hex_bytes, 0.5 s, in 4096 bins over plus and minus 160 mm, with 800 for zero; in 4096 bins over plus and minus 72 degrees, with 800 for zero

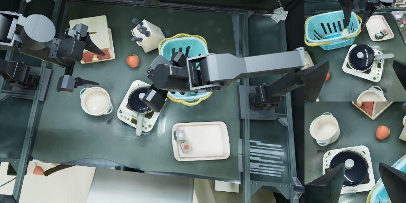R 10 639 217, -54 80 27, 54 9 84, 45. L -154 565 232, 77 64 -10, -14 2 -99, 86. Camera 859, 0 97 23, 100 0 0

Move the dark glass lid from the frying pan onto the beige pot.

73D70BBFF6786FEA2077B800800800800800800000
